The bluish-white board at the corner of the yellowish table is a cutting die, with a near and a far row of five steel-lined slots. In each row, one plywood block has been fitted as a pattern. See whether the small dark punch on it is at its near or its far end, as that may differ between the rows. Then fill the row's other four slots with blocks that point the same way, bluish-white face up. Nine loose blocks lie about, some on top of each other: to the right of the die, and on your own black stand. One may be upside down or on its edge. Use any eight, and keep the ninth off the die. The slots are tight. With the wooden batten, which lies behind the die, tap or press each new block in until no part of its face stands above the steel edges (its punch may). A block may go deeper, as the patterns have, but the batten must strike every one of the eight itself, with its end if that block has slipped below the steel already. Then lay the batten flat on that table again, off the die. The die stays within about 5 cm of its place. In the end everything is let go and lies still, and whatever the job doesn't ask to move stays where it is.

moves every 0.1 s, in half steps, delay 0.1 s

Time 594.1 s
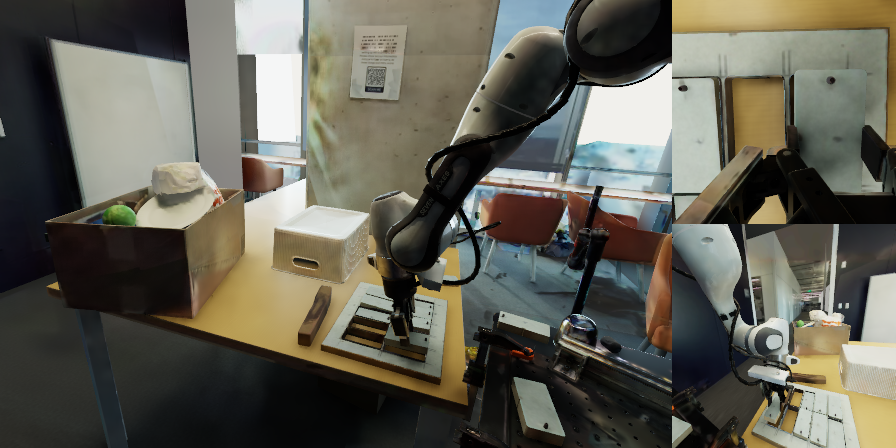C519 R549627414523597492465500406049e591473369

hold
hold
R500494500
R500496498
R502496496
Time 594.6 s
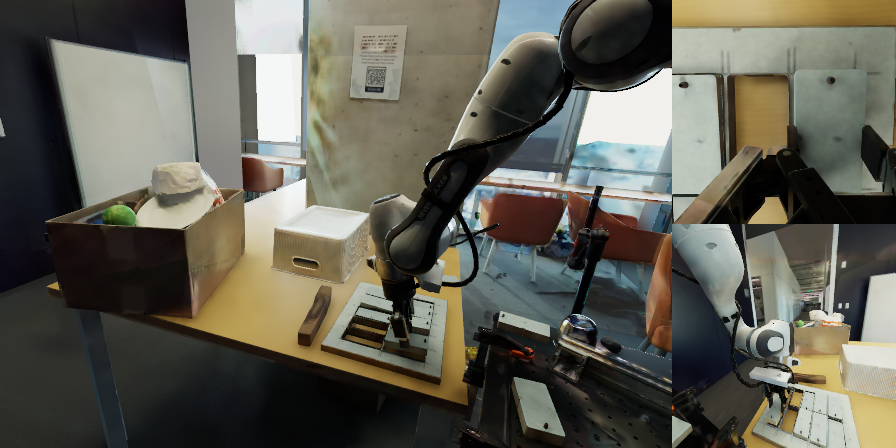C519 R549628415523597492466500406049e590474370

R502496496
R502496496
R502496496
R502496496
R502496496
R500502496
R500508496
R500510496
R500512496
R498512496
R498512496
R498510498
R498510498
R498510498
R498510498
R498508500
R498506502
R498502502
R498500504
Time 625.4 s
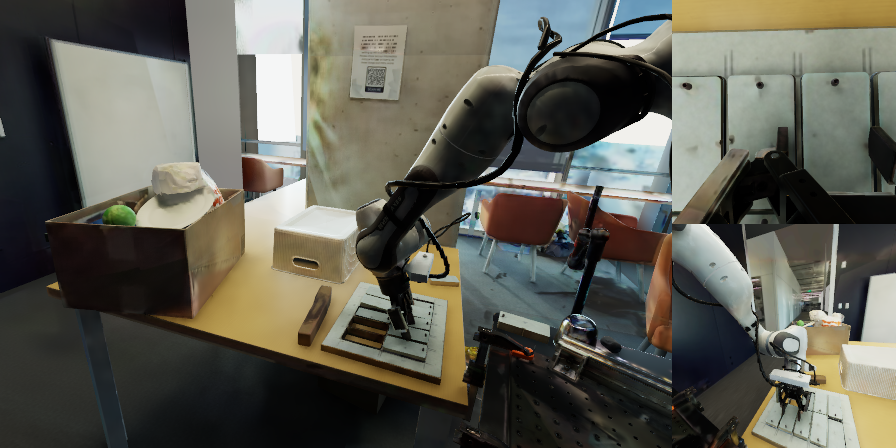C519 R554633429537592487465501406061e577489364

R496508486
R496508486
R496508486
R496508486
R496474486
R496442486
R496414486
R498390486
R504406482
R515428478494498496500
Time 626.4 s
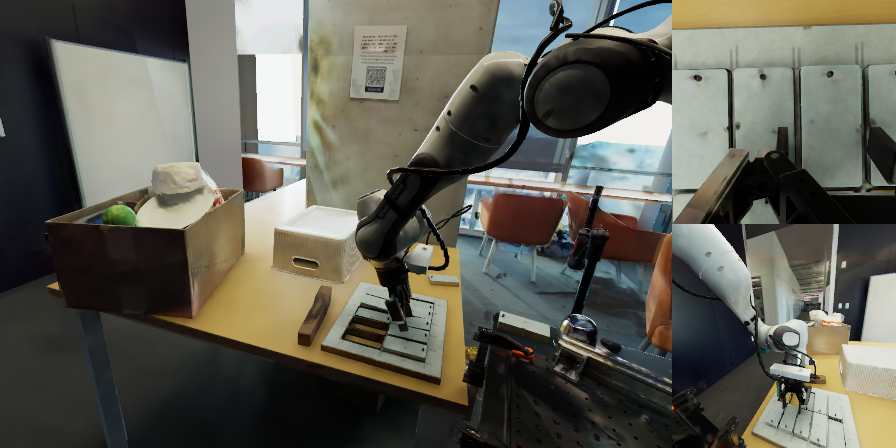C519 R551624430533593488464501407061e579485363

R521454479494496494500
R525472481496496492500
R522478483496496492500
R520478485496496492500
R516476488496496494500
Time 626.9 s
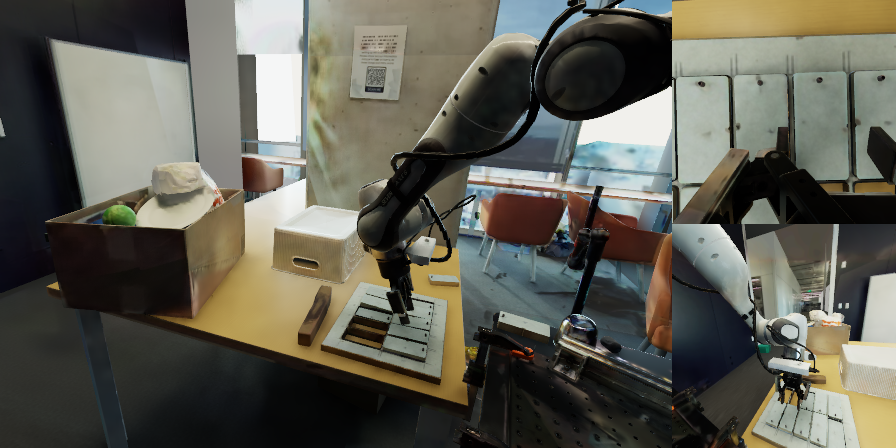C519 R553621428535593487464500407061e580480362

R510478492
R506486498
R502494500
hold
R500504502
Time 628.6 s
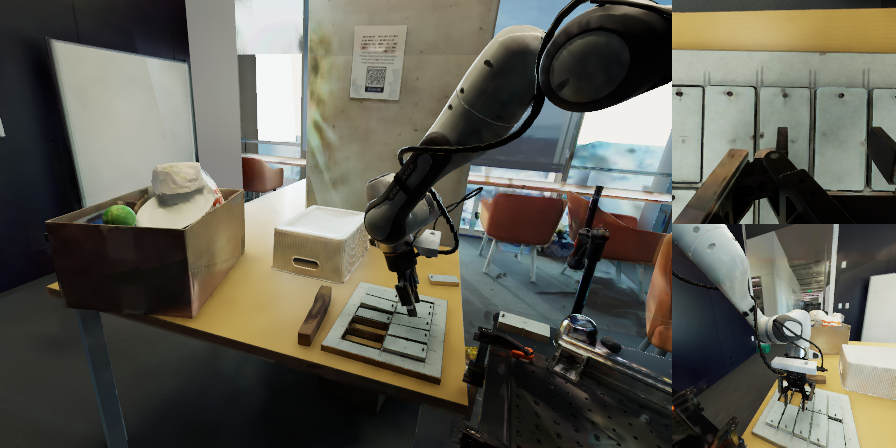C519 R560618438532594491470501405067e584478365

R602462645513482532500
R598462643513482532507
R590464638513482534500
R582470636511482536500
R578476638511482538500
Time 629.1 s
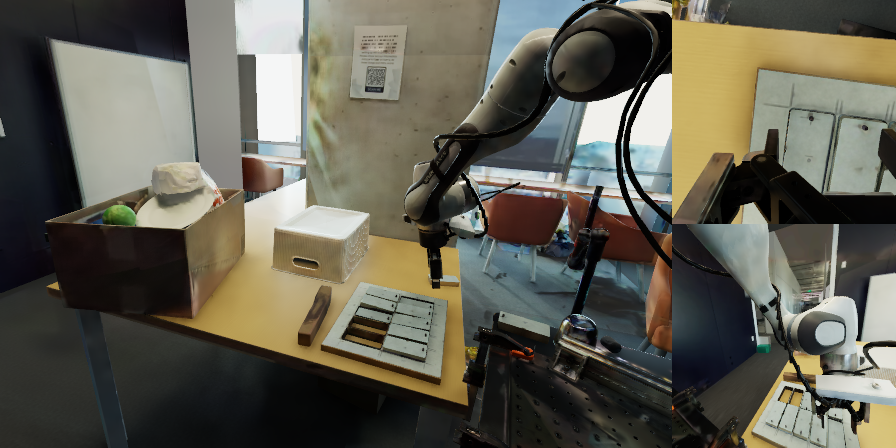C519 R582613466516599501481504402075e599475377

R576480644511482538500
R576484652511482538500
R576488660511482538500
R576498666511482538500
R562522654509484534500
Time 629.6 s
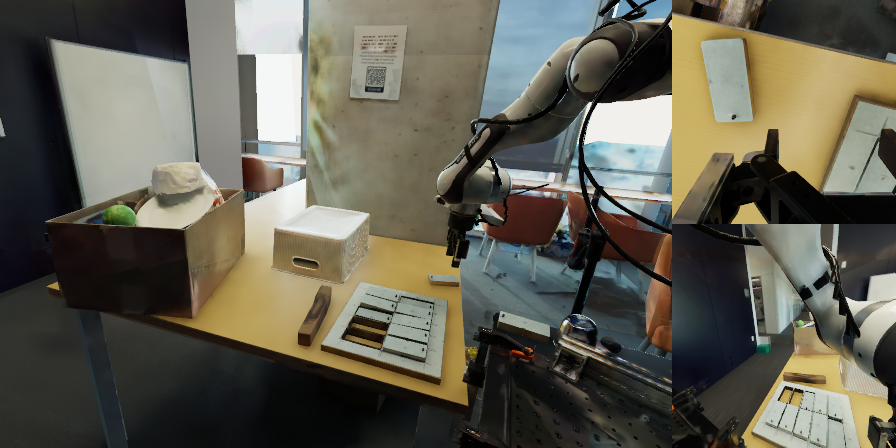C519 R599608489497600507491507401075e616477388

R546544639507484532500
R513568602505490524500
R484584574504494516500
R471570545504498510500
R465546529502498508500
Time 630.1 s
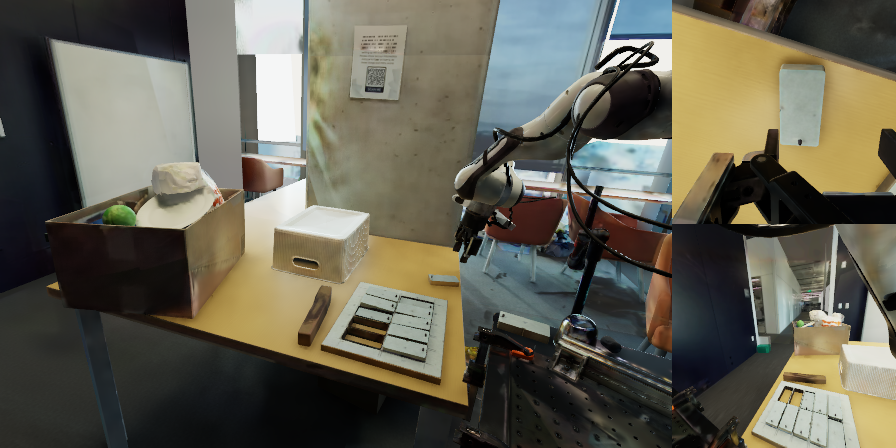C519 R609616508483598509498509400075e629492398

R471522523502500506500
R481504520502500506500
R486500516
R488502512
R492504508
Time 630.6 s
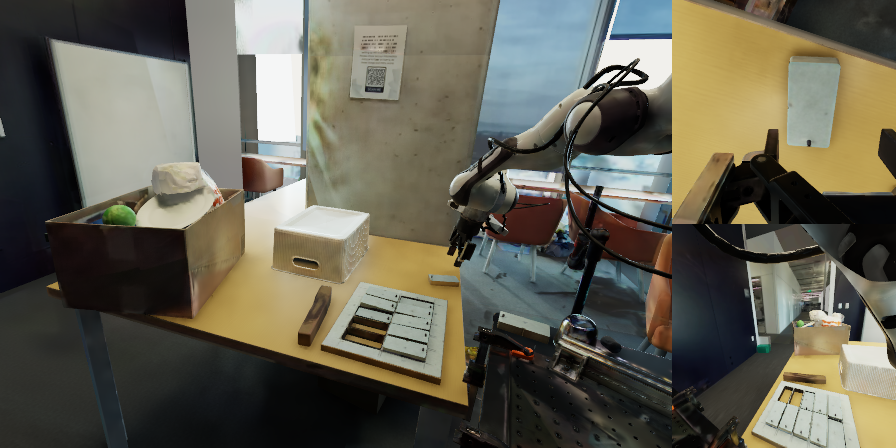C519 R606618510482598510498510400075e629498399

R496508504
R498506502
hold
hold
hold
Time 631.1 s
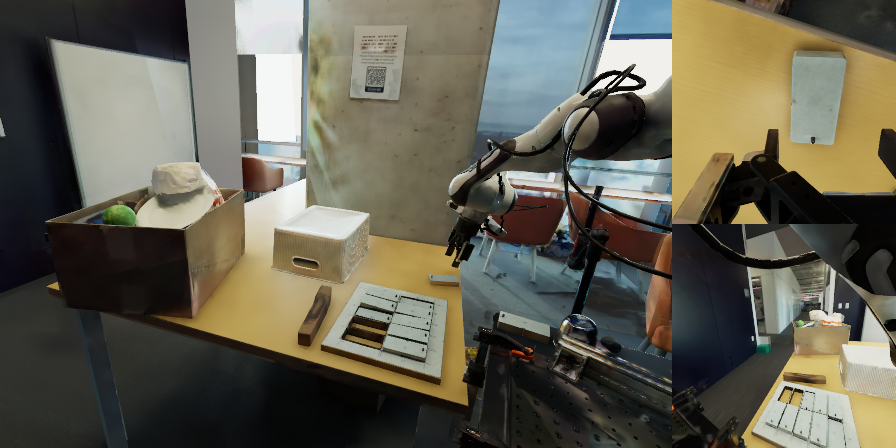C519 R605619511480597510498510400075e629501400

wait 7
R496530502
R492560506500502500500
R486584510
R484598516502504500500
R483592522504506500500
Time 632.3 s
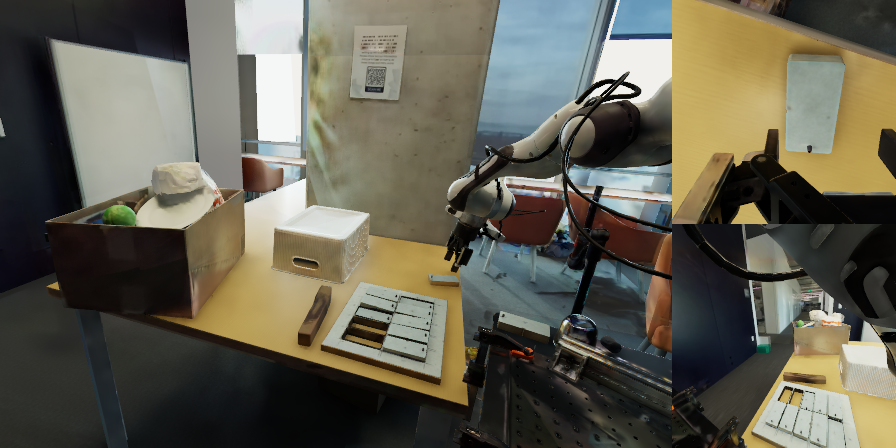C519 R605625510480598508498508400075e628505400

R483582526504506500500
R487554528504506500500
R491530526504508500500
R495514522504508500500
R500504516502508500500
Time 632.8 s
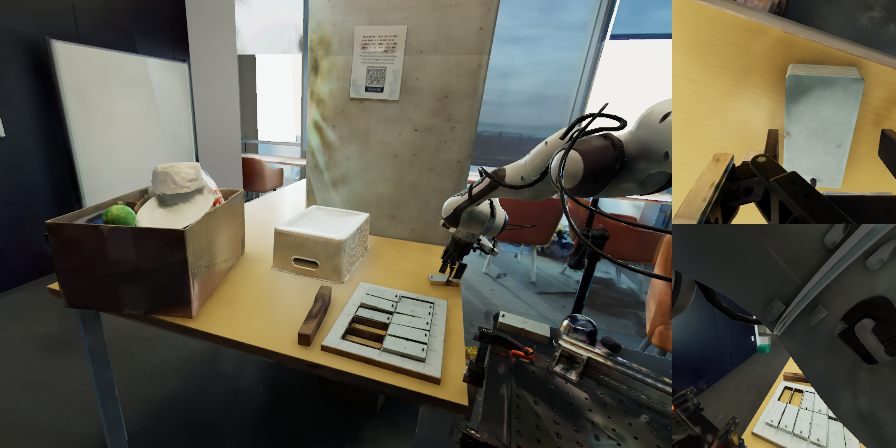C519 R602637511480598509499509400075e628518400

R500502512502508500500
R502504510500508500500
R502506506
R502506504
R502506502
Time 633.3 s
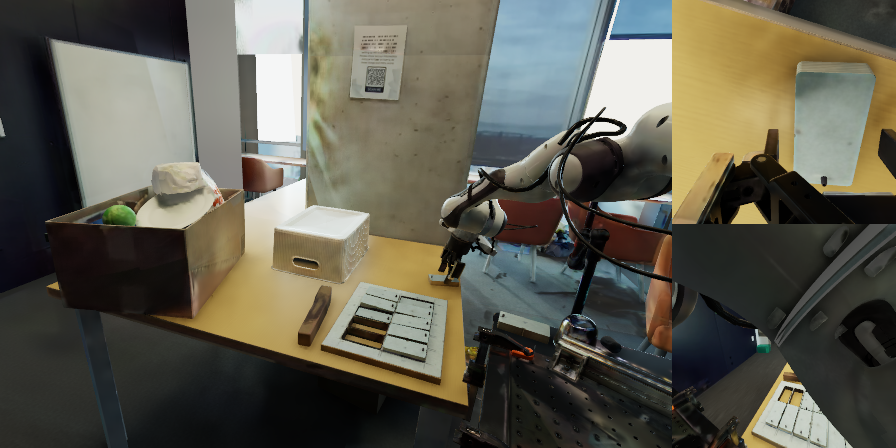C519 R602637513480597510496510401075e628520400

hold
hold
hold
R502496498
R502498498
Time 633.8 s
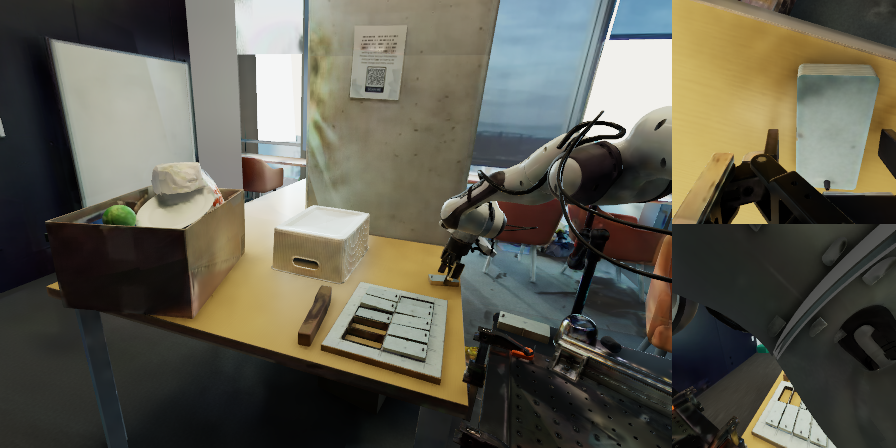C519 R602637513480597511495510401075e628521400

hold
hold
hold
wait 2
R500498498500500500460
R500498498500500500460
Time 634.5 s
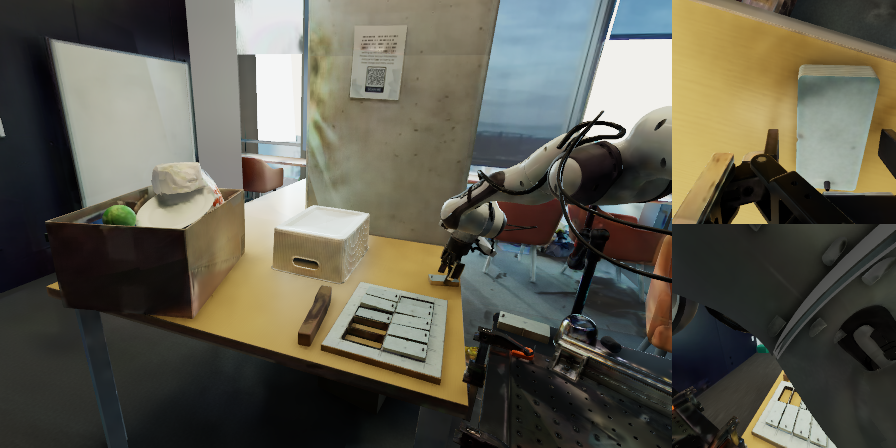C519 R602637513480597511496510401073e628521400

R500498498500500500460
R500498498500500500460
R500498498500500500460
R500498498500500500460
R500498498500500500460
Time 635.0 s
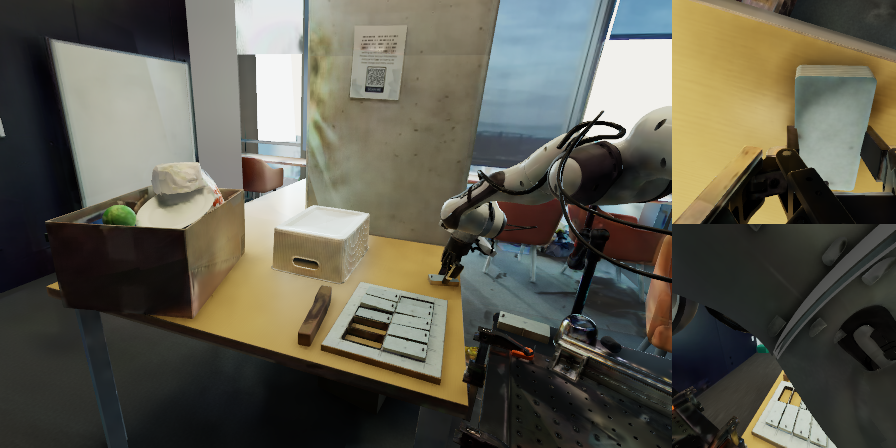C519 R602637513480597511496510401049e628521400

R500498498500500500460
hold
hold
hold
hold
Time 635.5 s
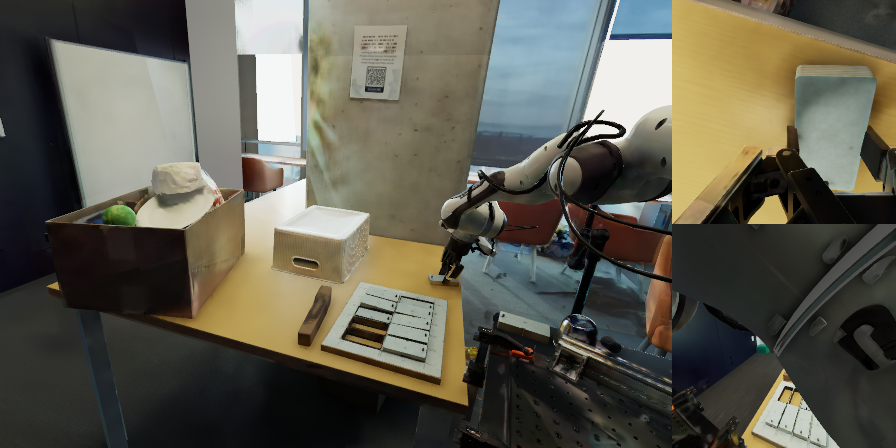C519 R602637513480598510496510401049e628520400

R500470502
R500440502
R488410492500510500490
R479392477500520500490
R453408447498558500490
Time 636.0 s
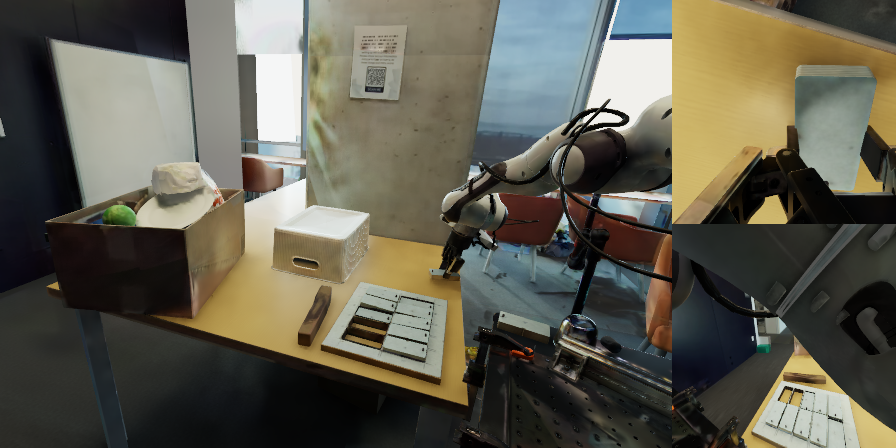C519 R602630513480597511493510401049e626513400

R432432420496592500490
R417460396494616500490
R413476384496626500490
R417482386496628500490
R425480394498626500490
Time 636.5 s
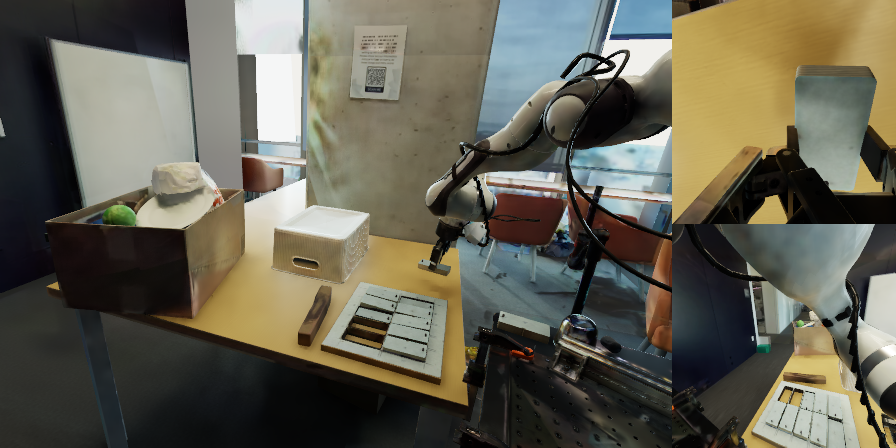C519 R587620500489598517439507421049e612493393

R429478404500624502490
R428478412502622502490
R424480416502622502490
R418484416500620502490
R412488416500620504490
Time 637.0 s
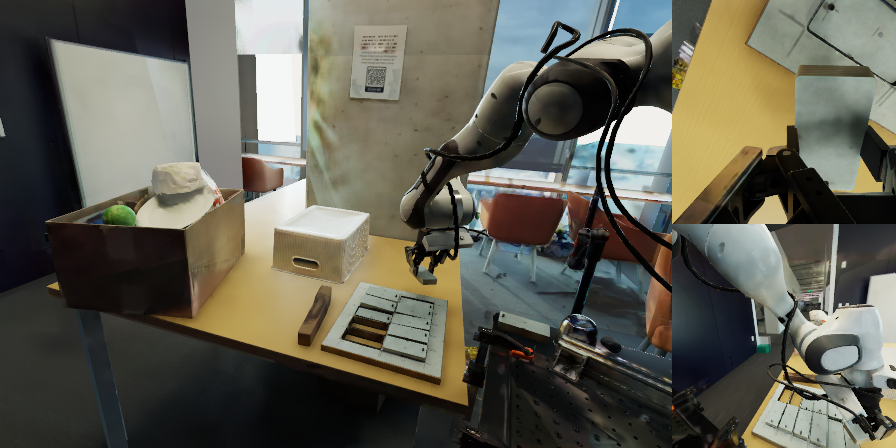C519 R573617481504598518401506487049e590486376

R406492417502622504490
R404498419504622504490
R400504419504624502490
R396508419504624502490
R390510419506626502490
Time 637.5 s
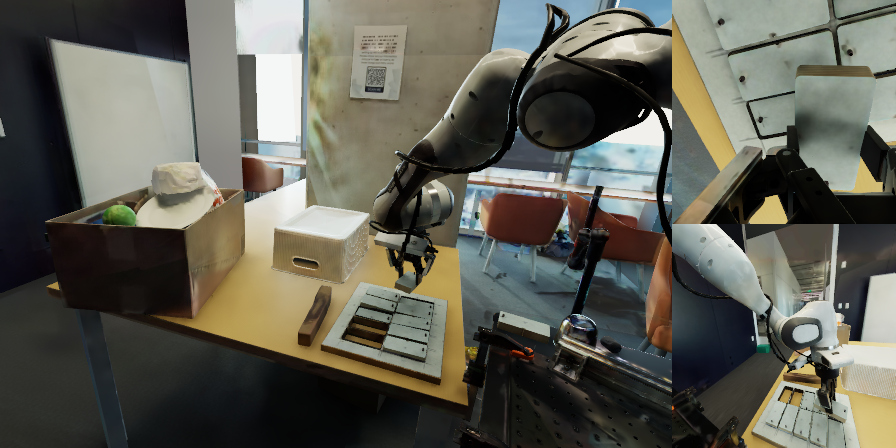C519 R556614460514599509427504569049e576487359

R382510421506626502490
R378512419506628504490
R378514421504626504490
R380516423504624504490
R398528441504598502490
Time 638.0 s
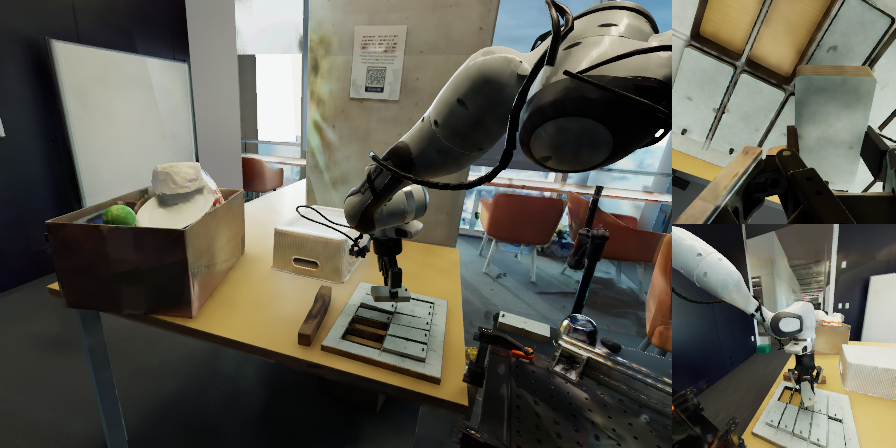C519 R539614442516599498503501600049e569490349

R415538460502574502490
R437554478502542502490
R452568491500520502490
R460574497500506502490
R458578499
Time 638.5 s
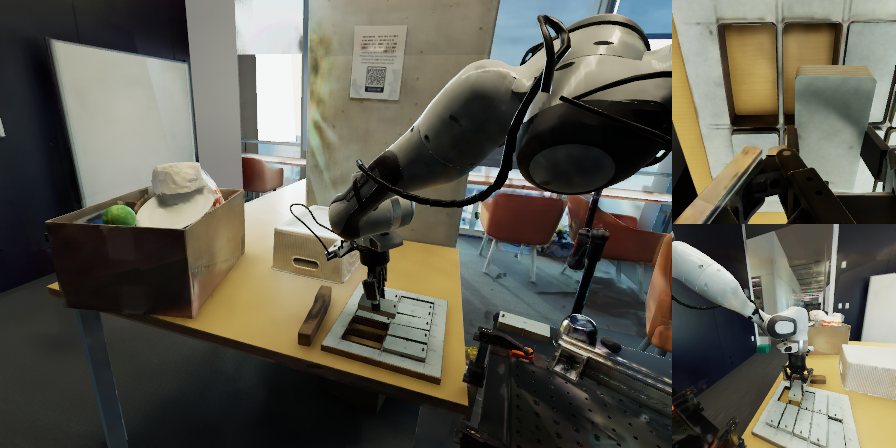C519 R534619437516599495535499594049e567495346

R456562503
R454544507500496506490
R454528509500496508490
R452518509500496508490
R454516507500496510490
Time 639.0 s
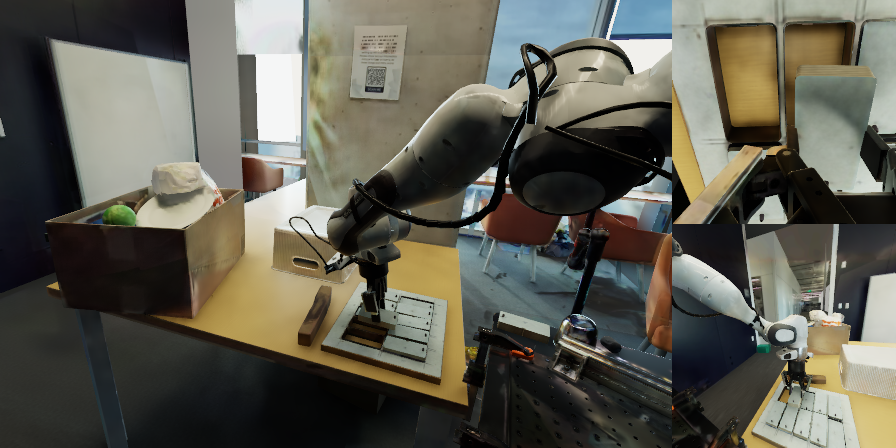C519 R534626436518598495536498593049e566500347

R454518505500496508490
R460516503500496508490
R468512505500496504490
R478506505
R486500504
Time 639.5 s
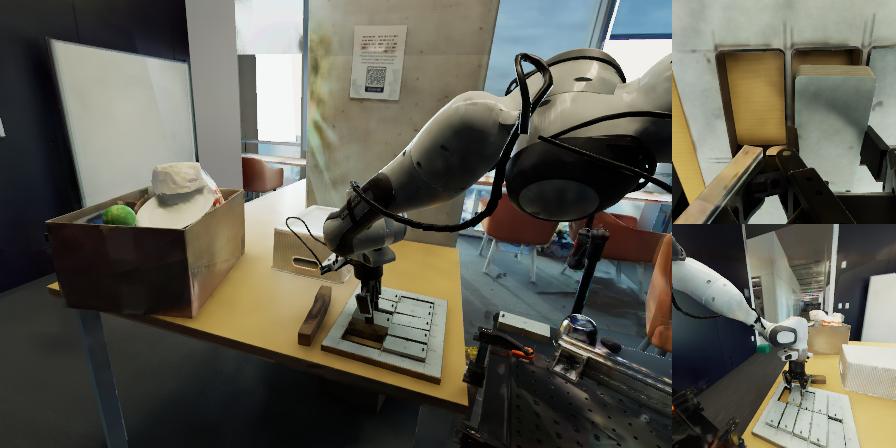C519 R529628436515599494536500593049e566502348

R494496502
R500494498
R502496496
R504496496
R504496496
R504496496
R504496496
R504496494
R504496496
R504496496
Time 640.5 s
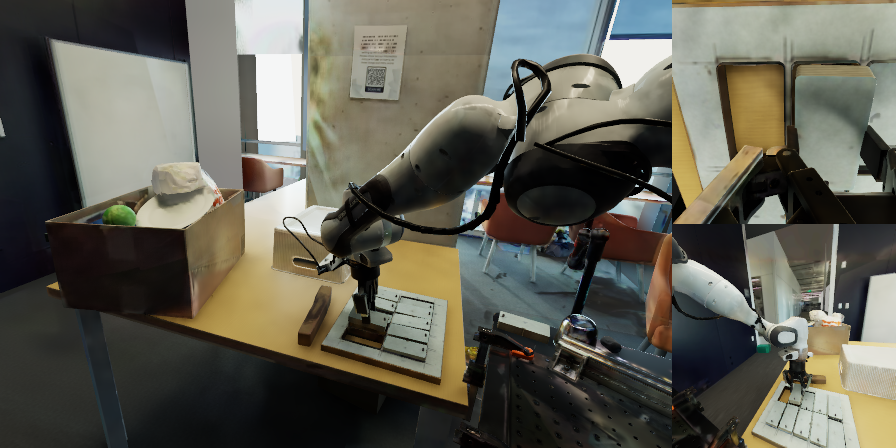C519 R528629437514599495535500594049e566504349

R502496498
R502496498
R502502500
R500508500500500502490
R500510500
R500512500
R498512500
R498512498
R498510498
R498510500
R498510500
R498510500
R498508502
R498506504
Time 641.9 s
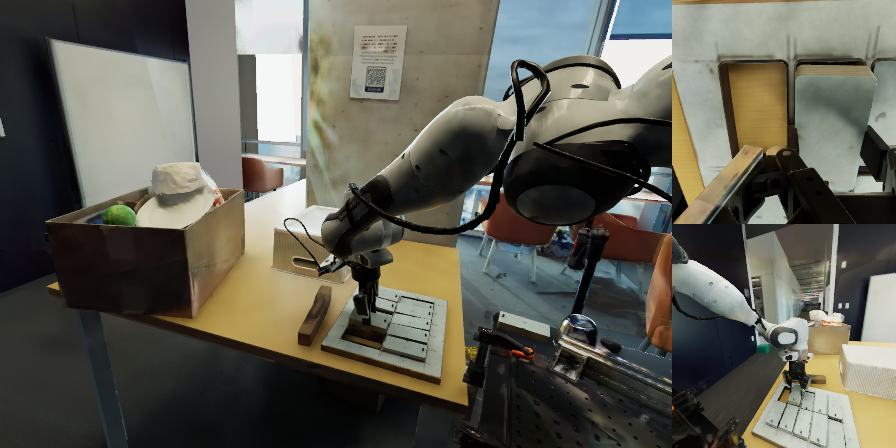C519 R528630436514599493535501594049e566504349

R498504506
R498502506
R500502504
hold
hold
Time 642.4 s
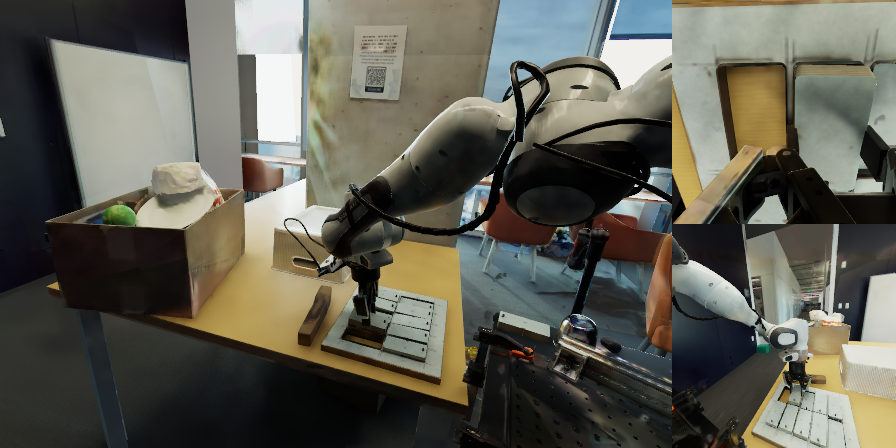C519 R528630437513599494535501594049e566504349

hold
hold
hold
R500502500
R500504500
R500506500
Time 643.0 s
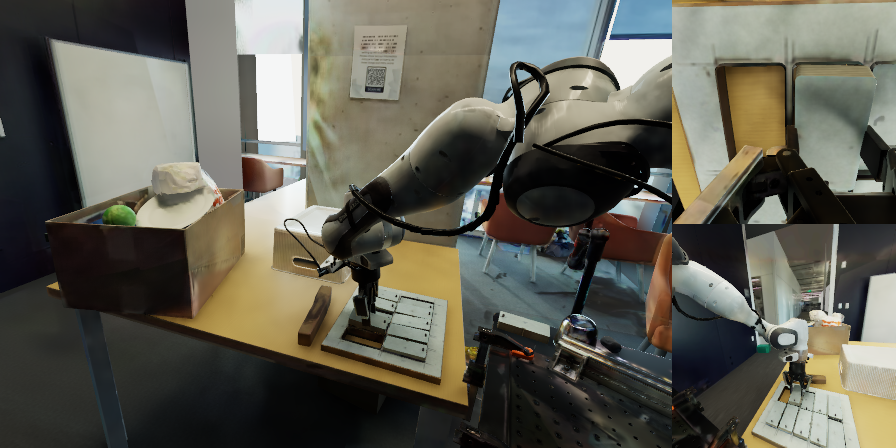C519 R528630437513599494535501594049e566504349

R502506500
R504506500
R504506498
R504508498
R502508498
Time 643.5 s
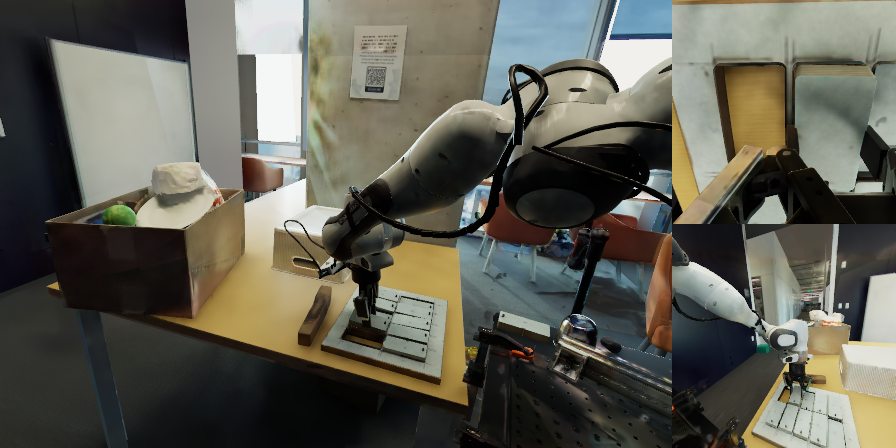C519 R528631437513599495535500594049e566505349

R502510500498500498490
R502510500496500494490
R500510502496500492490
R500510502496500490490
R500508504496502490490
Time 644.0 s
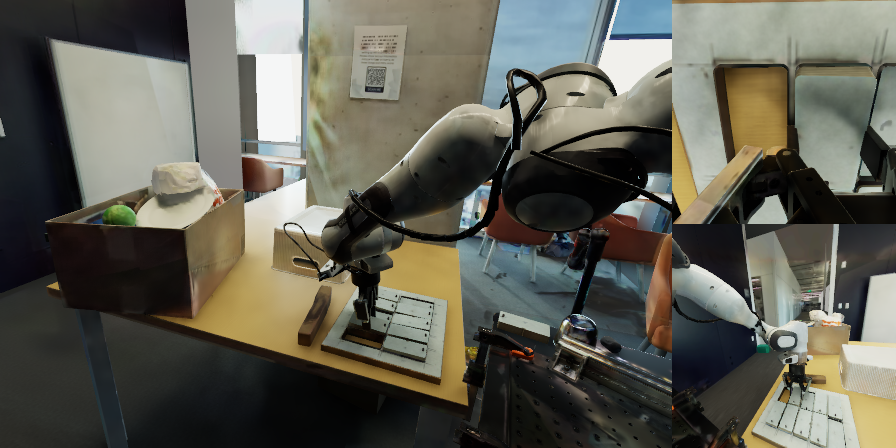C519 R528633437514599494534501594049e566506350

R500506502496502490490
R500506502498502492490
R500506502500502492490
R500506502500502492490
R500506502500502492490
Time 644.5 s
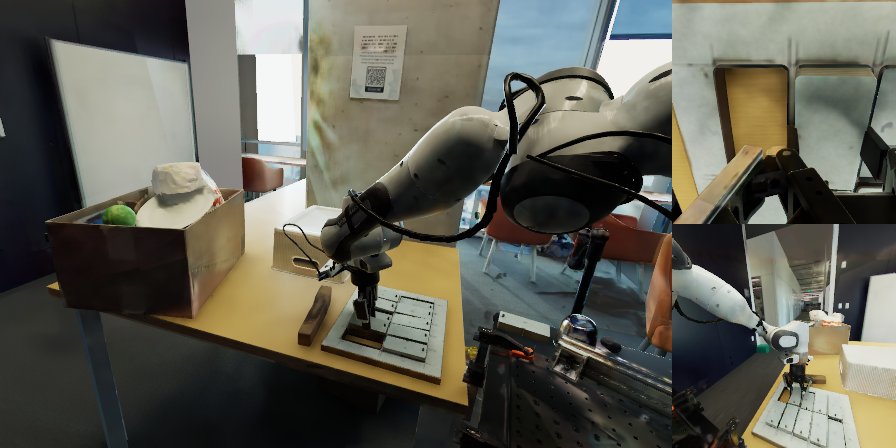C519 R528633437515599493534502594049e566507351

R500506502500502494490
R500504502
R500504502
hold
hold
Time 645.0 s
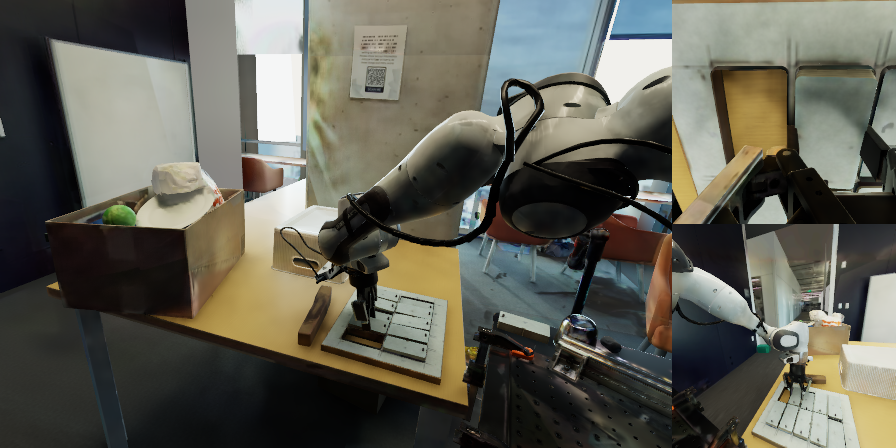C519 R528634437518598492534501594049e566508351

hold
hold
R500500502500502500514
R500500502500500500512
R500500502500500500512
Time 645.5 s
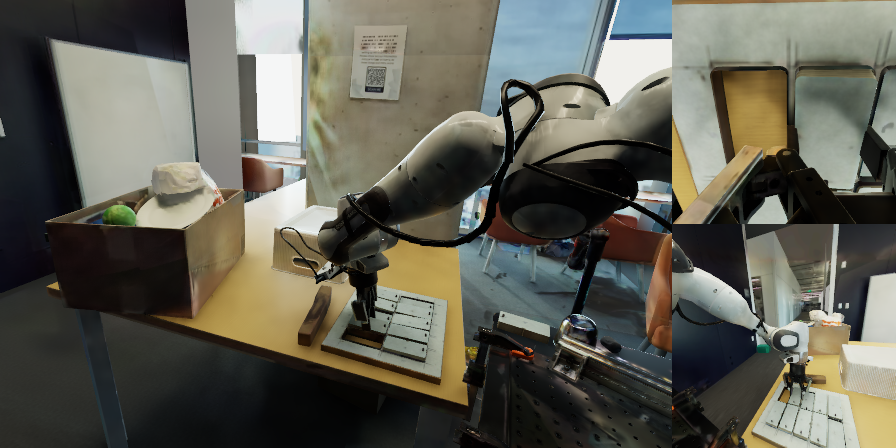C519 R528634437518598492535501594053e567509351

R500500502500500500507
R502496500
R502492500
R502490500
R502490500
R502490500
R502492500
R502492500
R502464498
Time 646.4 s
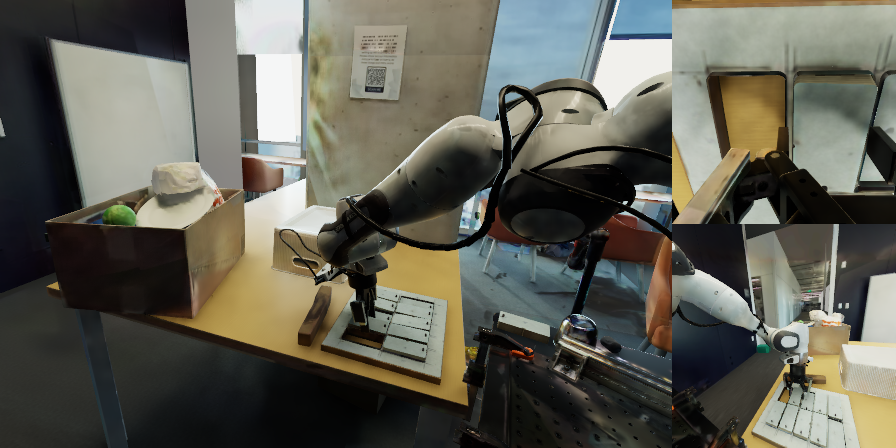C519 R528635437519598493534501594061e567509352

R504436498
R526410485500502502500
R549392467
R590394442498502502505
R622400423498502504505
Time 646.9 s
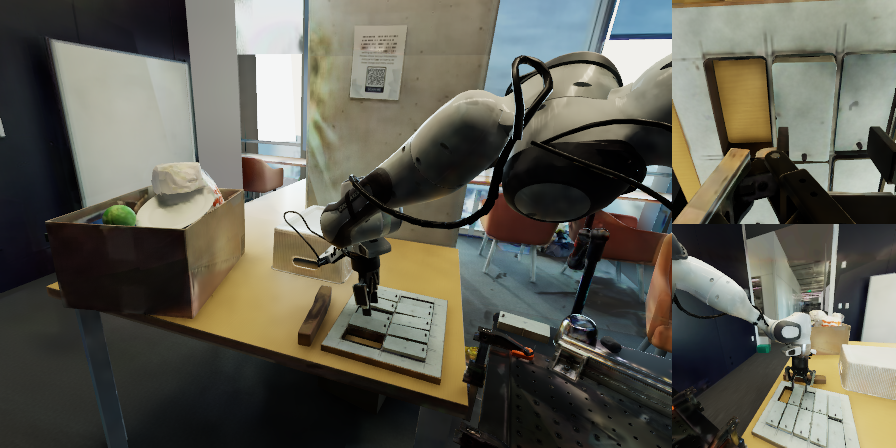C519 R531620440517598494538499593061e567498348

R648408410498504506508
R663412402500504508500
R667414398500504510508
R665412398500504512500
R663414398500504514505
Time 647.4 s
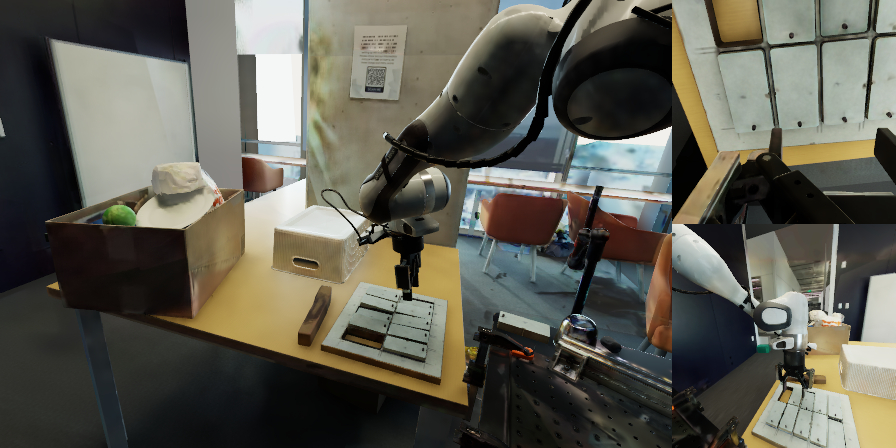C519 R556605431516599495543498590072e571477337

R659414398502504516500
R655416400502502516500
R651420400502502516500
R635430406502502516500
R616440413500500516500
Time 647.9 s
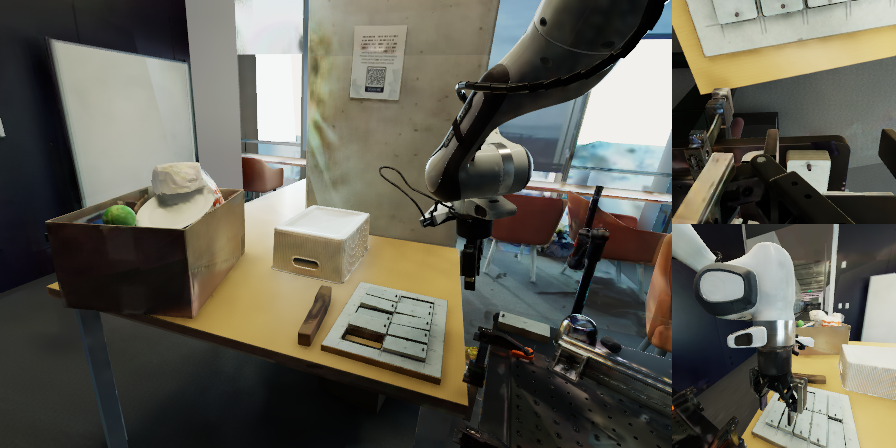C519 R587590420513599497549497587075e586455327

R600456421500500516500
R590468432502500516500
R565504450504498514500
R547534467504496510500
R522546485504494506500
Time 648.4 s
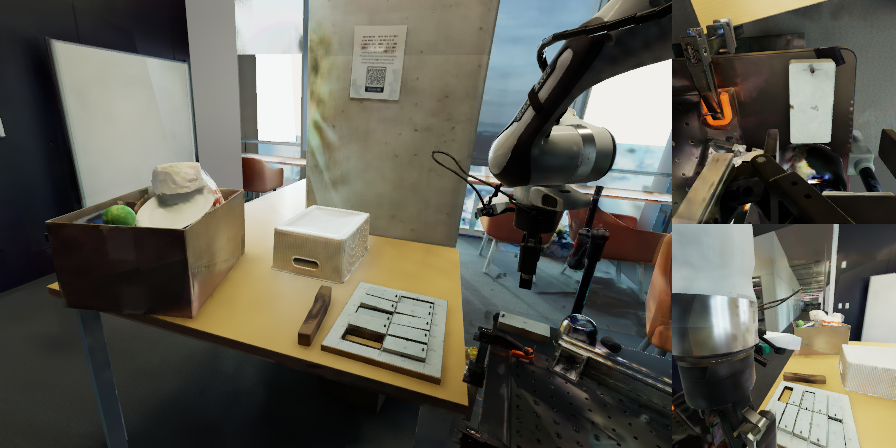C519 R609584406507600495553500585075e603442320

R504542500504494506500
R492524512506494508500
R488508518506494508500
R487498520506494508500
R488496518506494506500
